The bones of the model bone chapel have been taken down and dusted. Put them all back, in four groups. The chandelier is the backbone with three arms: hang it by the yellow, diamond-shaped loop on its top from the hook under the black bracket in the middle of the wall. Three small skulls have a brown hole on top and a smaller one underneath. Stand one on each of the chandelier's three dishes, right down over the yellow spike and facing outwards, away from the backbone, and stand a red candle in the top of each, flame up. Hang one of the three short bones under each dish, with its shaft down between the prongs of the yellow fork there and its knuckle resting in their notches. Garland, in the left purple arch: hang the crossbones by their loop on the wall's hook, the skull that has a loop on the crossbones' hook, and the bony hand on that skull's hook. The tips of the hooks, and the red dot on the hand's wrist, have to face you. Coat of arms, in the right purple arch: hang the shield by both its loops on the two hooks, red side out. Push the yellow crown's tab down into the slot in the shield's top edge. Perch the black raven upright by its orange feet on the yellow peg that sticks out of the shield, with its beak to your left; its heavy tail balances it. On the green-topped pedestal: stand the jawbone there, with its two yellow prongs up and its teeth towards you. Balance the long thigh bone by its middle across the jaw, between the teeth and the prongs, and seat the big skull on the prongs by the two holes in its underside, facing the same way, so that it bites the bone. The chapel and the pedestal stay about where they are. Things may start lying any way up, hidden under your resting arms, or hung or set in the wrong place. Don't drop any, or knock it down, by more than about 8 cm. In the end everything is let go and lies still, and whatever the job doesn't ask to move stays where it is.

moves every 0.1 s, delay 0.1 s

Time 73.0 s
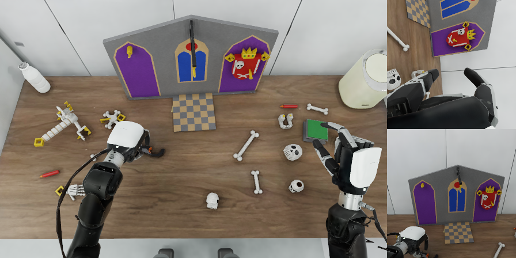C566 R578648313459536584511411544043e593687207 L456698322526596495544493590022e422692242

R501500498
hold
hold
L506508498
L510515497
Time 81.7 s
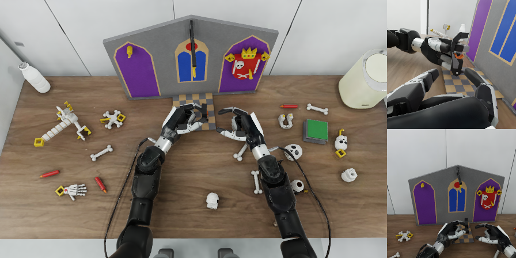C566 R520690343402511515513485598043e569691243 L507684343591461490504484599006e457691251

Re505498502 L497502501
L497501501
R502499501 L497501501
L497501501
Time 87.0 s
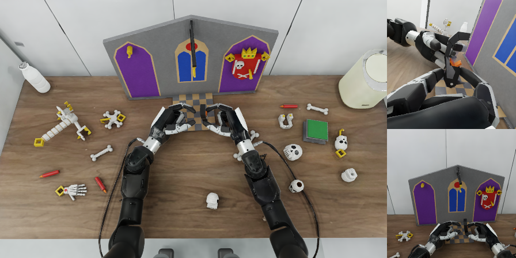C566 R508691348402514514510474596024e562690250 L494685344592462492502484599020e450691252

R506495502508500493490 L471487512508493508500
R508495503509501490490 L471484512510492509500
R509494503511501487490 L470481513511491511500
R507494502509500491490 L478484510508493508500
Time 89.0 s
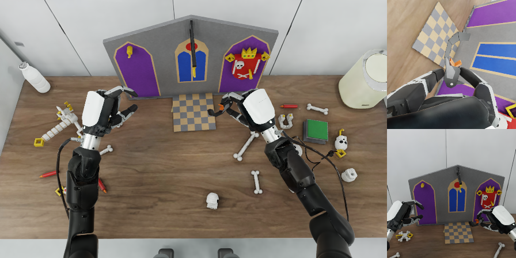C566 R525678353446565553454424546023e587675259 L454662343585539536511421561020e420691243

R509492503513499485490 L497522467504497518500
R509492504511500487490 L496524466502497516500
R507492503509500490490 L496521471501497511500
R506492502509500491490 L490517471501495508500
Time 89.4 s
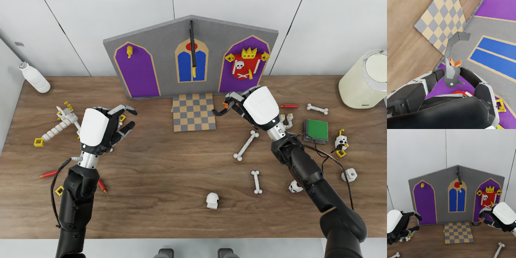C566 R528676353457565563441427535023e592670261 L453669332573555541526423558020e414692231

R507493502510500490490 L484515469500492507500e488502460
R507493502510500490490e510487504 L481514468500492506500e488500458
R507493502509500490490e511487504 L476505472501491501500
R507493502510500489490 L471495478502490496500
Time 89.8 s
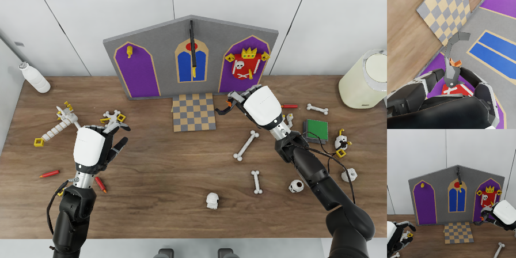C566 R530674354466562571431432526023e594667262 L446673321564559549525424560020e411693218

R506492502510500490490 L467489483503489495500
R507492502510500490490 L468483486505490494500
R507492502510500490490 L469480489506491493500
R507492502510500490490 L469478491506492492500
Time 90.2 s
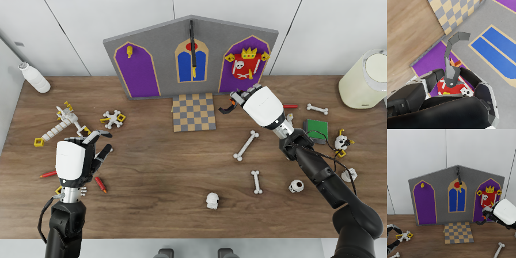C566 R532672354474556579422440517023e597664263 L434668316561551560511419557020e411693210

R507492502510500490490 L470476492507492492500
R507492501511499489490 L471475492508492492500
R506493501509499490490 L475477492507494493500
R508492502511500489490 L477480492507495494500
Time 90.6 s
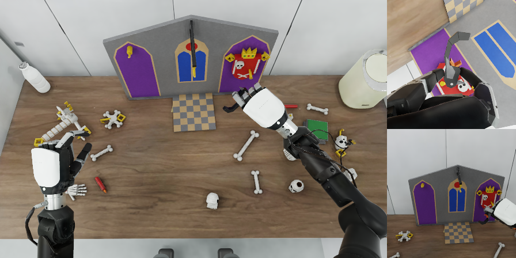C566 R534670355481549585414450509023e600661263 L424659314560539570497414550021e411693207

R509490502513500486490 L477479493507495494500
R510489502514500485490 L485487495505497497500
R510488503515500485490 L495494498
R511490503515500486490
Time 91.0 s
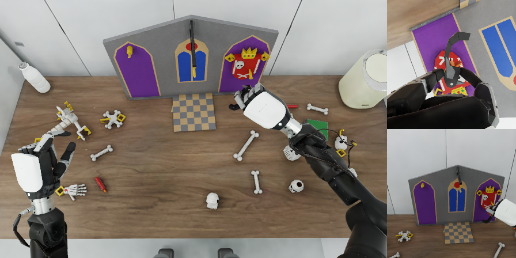C566 R538666355489535593405467501023e602657264 L418654312559531575491411544021e411693206

R511492502514500486490
R511493503513500485490
R511492503513500485490
R511491505514501485490e503497499
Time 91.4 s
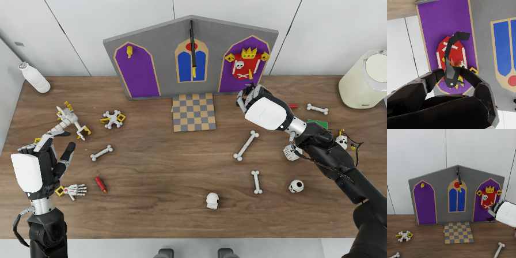C566 R541664355493519598401487496023e604654264 L418654312559531575491411544021e411693206

R512491506514501485490e501500499
R512490510513501487490
R511491513512501488490
R507494511507501492490
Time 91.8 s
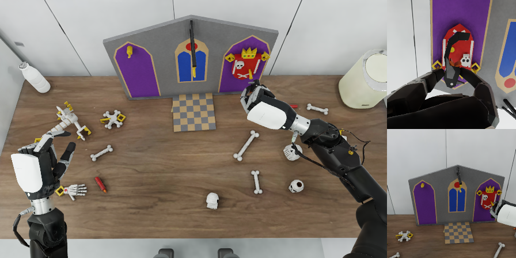C566 R544662358496502600401509495023e604653265 L418653312559531575491411544021e411693206

R503494511503501497490e492505505
R501498510e489508505
R501499511
R501502510
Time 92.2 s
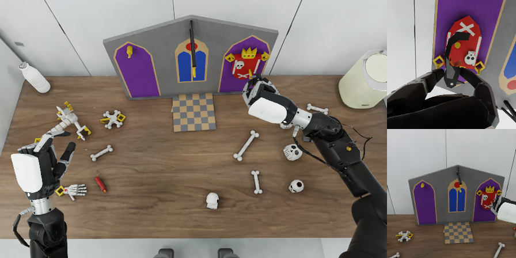C566 R545660362496499600401512496023e602653267 L418653312559531575491411544021e411693206

R500502509
R500500510
R499499509
R500499507e491507504
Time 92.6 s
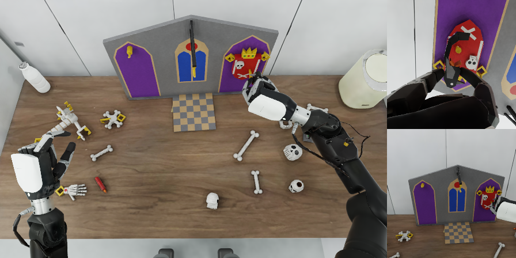C566 R545662364496500600401512496023e600653269 L418653312559531575491411544021e411693206

R500498503e494507501
R500498502
hold
R500503500
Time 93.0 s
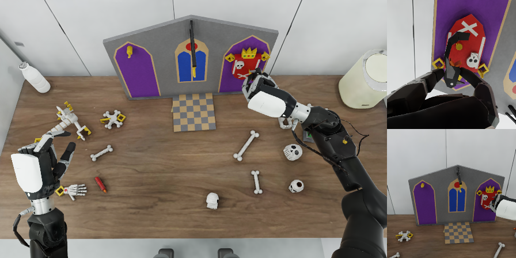C566 R545660366496499600401512496023e598654269 L418653312559531575491411544021e411693206

R501503500
R501502500
hold
hold
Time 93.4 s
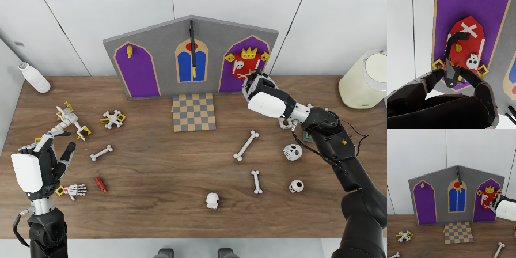C566 R545661365496499600401512496023e598655270 L418653312559531575491411544021e411693206

hold
R500500507500500502490
R501500514501499503490
R501499517
R500495518
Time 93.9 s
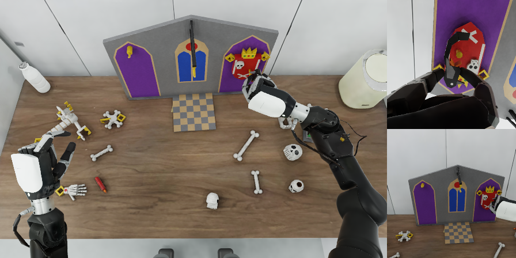C566 R545663368495500600401511495023e595655272 L418653312559531575491411544021e411693206

R498494516
R498495514
R496499510
R495502506
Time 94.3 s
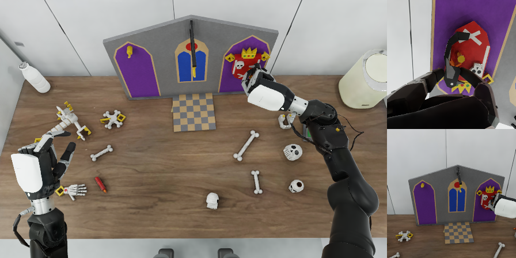C566 R545663373496499600401511496023e590654276 L418653312559531575491411544021e411693206

R494503503
R496504501
R498504500
R500505500
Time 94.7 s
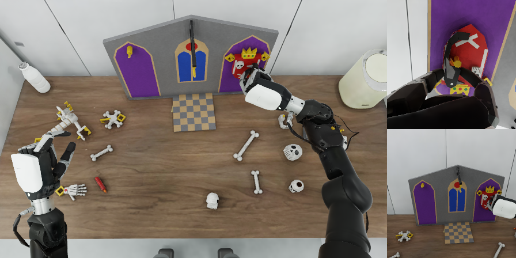C566 R544665374496499600401509496023e588654277 L418653312559531575491411544021e411693206

R500505500
R501504501
R501502501
hold
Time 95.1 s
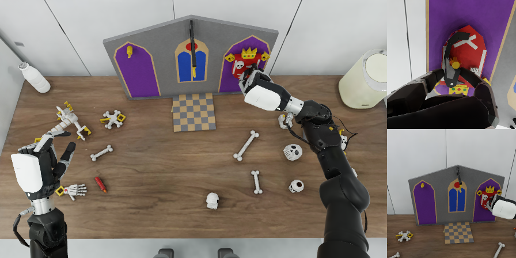C566 R544665374495498600401509495023e587655278 L418653312559531575491411544021e411693206

hold
hold
R501500501499500499527 L489501510497498501540
R501500500499500499527 L478501520494496502540
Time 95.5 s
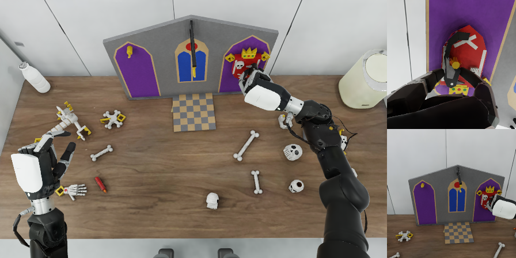C566 R544665374495498600401509495023e587655278 L417654312559532575491411545039e410693208

R501501500499500500519 L478500521494496502534
R501496494500500500506 L476495522494496502517
R501493488 L475493525493497501509
R501493484 L473491527492497502500
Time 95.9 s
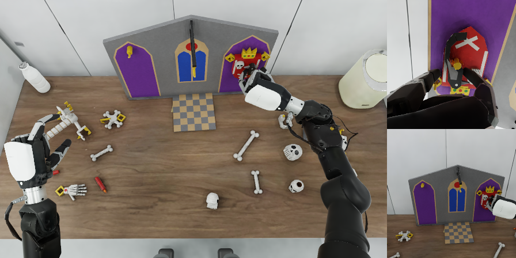C566 R544664373496499600400509496037e589655276 L409654321555540574490416553068e405690215

R501493479 L481483530490500503500
R501492476e521511477 L490476532488504504500e474476545
R500493479e515510481 L496475525492504505500e484481539
R505492478498501509500 L509476518493505507500
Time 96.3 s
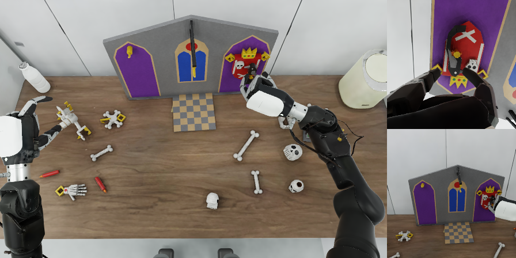C566 R544662366495500600401510495037e596657269 L405649331555553565496424565068e397683227

R510490475495501515500 L521480515490507510500
R513493474493501518500 L529488512488507513500
R514497477493501517500 L533488510489506515500e498482538
R513499480493501516500 L531495517489502513500e512489545
